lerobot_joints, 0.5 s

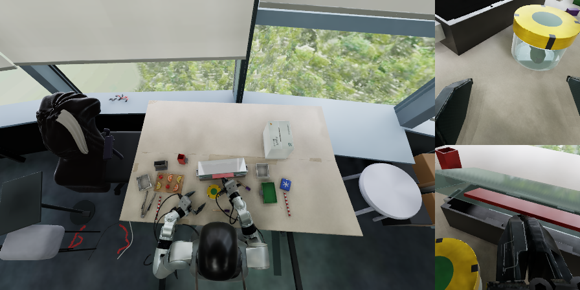R joints -15 -4 18 -26 2 40 9, 329 -9 83, 83 52 -22, 53 -85 2, 0. L joints 15 32 7 -27 -24 21 -40, 232 113 37, 65 -69 -31, -70 -71 12, 82. Camera 62 0 1050, 43 2 -90, 3 -100 -1
{"right_j1.pos": -14.5, "right_j2.pos": -3.7, "right_j3.pos": 17.8, "right_j4.pos": -25.7, "right_j5.pos": 1.6, "right_j6.pos": 40.0, "right_j7.pos": 8.5, "right_grip.pos": 0, "left_j1.pos": 15.1, "left_j2.pos": 31.6, "left_j3.pos": 6.9, "left_j4.pos": -27.4, "left_j5.pos": -23.8, "left_j6.pos": 21.4, "left_j7.pos": -39.8, "left_grip.pos": 100}

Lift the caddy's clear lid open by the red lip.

{"right_j1.pos": -35.4, "right_j2.pos": -1.9, "right_j3.pos": 8.4, "right_j4.pos": -20.4, "right_j5.pos": 5.1, "right_j6.pos": 54.7, "right_j7.pos": 10.7, "right_grip.pos": 0, "left_j1.pos": 15.1, "left_j2.pos": 31.6, "left_j3.pos": 6.9, "left_j4.pos": -27.4, "left_j5.pos": -23.8, "left_j6.pos": 21.4, "left_j7.pos": -39.8, "left_grip.pos": 100}
